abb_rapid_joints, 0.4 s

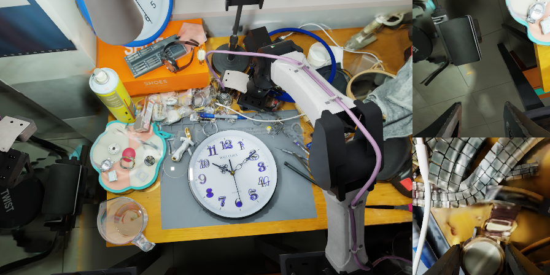R joints 14 139 111 -59 -10 -54, 457 -141 16, 2 18 -98, 93 -37 -5, 36. L joints 18 93 85 -82 0 39, 269 376 188, -1 0 -100, -34 -94 0, 35. Camera 146 -1 760, 27 -2 -96, -8 -100 0
T_ROB_R: MoveAbsJ [14.1,139.0,110.9,-58.5,-9.7,-53.7], vmax, fine, tool0;
T_ROB_R: g_MoveTo 36.3;
T_ROB_L: MoveAbsJ [18.4,93.2,84.6,-81.9,-0.3,38.5], vmax, fine, tool0;
T_ROB_L: g_MoveTo 34.8;

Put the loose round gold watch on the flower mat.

T_ROB_R: MoveAbsJ [13.6,135.8,109.4,-59.0,-10.1,-54.3], vmax, fine, tool0;
T_ROB_R: g_MoveTo 31.4;
T_ROB_L: g_MoveTo 34.9;
